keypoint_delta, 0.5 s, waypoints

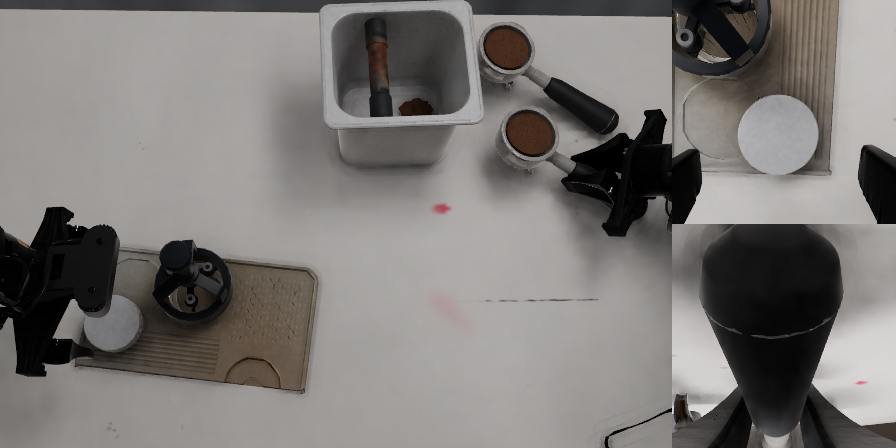R 289 860 381, -67 69 27, -44 -7 -90, 25. L -260 805 205, 26 97 -1, -5 0 -100, 86. Camera 899, 0 94 35, 100 0 0

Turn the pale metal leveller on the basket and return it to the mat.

R501502507490494489511499535 L500500500500500495500500504
